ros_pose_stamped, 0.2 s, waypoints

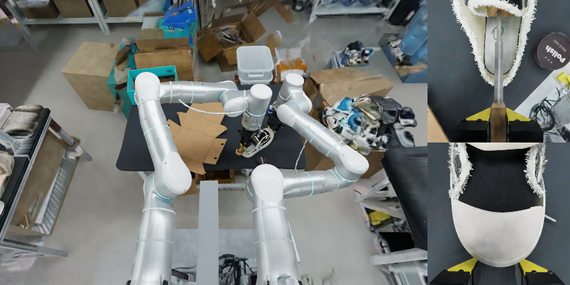R 753 -382 27, -9 11 -99, 75 66 0, 37. L 561 -168 129, -10 11 -99, -74 -68 0, 14. Camera -117 -18 1266, 53 2 -85, 0 -100 -2
right_pose: {position: {x: 0.7535, y: -0.3824, z: 0.0268}, orientation: {x: -0.409, y: -0.910, z: -0.030, w: 0.063}}
right_gripper: {position: 0.0367}
left_pose: {position: {x: 0.5609, y: -0.1676, z: 0.1295}, orientation: {x: -0.913, y: 0.402, z: 0.069, w: 0.029}}
left_gripper: {position: 0.0139}

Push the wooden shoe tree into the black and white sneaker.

right_gripper: {position: 0.0360}
left_pose: {position: {x: 0.5639, y: -0.1709, z: 0.1200}, orientation: {x: -0.913, y: 0.403, z: 0.058, w: 0.024}}
left_gripper: {position: 0.0000}
